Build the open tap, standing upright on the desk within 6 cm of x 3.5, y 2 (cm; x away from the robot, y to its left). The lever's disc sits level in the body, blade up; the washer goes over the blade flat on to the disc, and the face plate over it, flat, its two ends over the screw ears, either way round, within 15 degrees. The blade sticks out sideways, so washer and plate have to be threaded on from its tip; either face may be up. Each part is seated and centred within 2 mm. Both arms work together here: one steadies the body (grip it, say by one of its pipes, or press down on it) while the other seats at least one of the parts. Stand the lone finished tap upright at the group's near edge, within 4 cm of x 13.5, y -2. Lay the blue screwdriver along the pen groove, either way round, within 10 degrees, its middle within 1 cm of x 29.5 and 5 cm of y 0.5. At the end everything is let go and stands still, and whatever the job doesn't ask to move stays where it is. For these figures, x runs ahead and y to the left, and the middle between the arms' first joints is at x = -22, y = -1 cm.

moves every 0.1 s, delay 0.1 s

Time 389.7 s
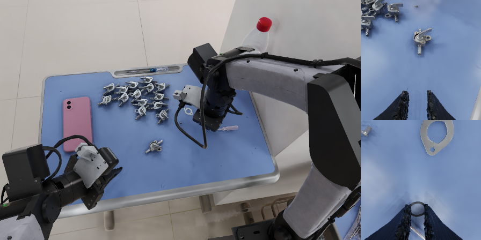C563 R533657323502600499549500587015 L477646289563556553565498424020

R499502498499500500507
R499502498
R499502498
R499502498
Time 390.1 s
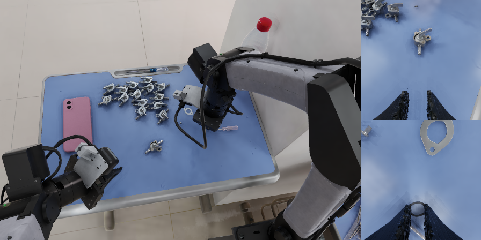C563 R533657323502600499549500587015 L477646289563556553565498424020

R499502498
R499502498
R499502498
R500502498
R500494496
R501487494497500500500
R495474496500499504500
R489461497503499508500
R480459495509497517500
R473457493515496525500
R471463487518495531500
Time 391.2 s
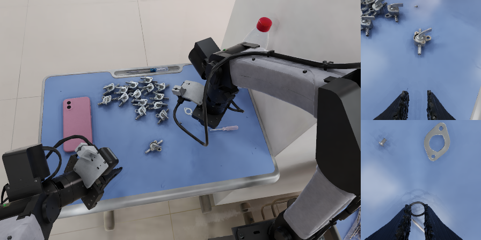C563 R530651323494600502549501587015 L477646289563556553565498424020

R468471484518494533500
R465476485518493535500
R462474489520493536500
R460470491521493538500
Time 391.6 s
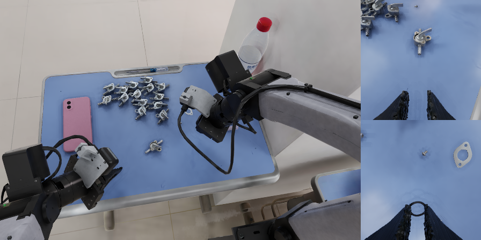C563 R525648316468594514546503589015 L477646289563556553565498424020

R459466492522494539500
R458462493522494540500
R458458493522494541500
R459455492523494542500
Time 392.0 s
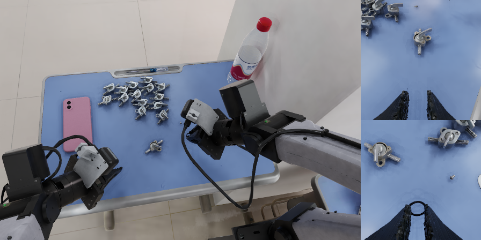C563 R518647309441577524541502591015 L477646289563556553565498424020

R461453491523494542500
R465460493520495537500
R468465496518496532500
R472480501513497523500
